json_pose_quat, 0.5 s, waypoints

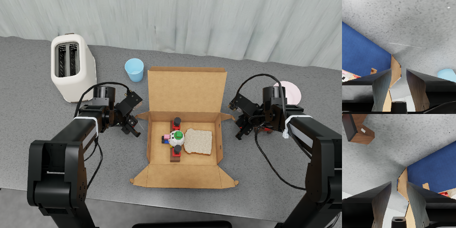R 401 -204 102, 31 34 -89, -73 68 0, 25. L 408 179 106, 32 -34 -88, 71 70 -1, 24. Camera 60 52 956, 40 -2 -92, -2 -100 1
{"right": {"position": [0.401, -0.204, 0.102], "rotation": [0.219, -0.389, 0.890, 0.096], "gripper": 0.025}, "left": {"position": [0.408, 0.179, 0.106], "rotation": [0.221, 0.376, 0.895, -0.096], "gripper": 0.024}}

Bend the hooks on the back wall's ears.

{"right": {"position": [0.411, -0.197, 0.088], "rotation": [0.224, -0.378, 0.894, 0.092]}, "left": {"position": [0.418, 0.173, 0.090], "rotation": [0.222, 0.385, 0.890, -0.098], "gripper": 0.025}}
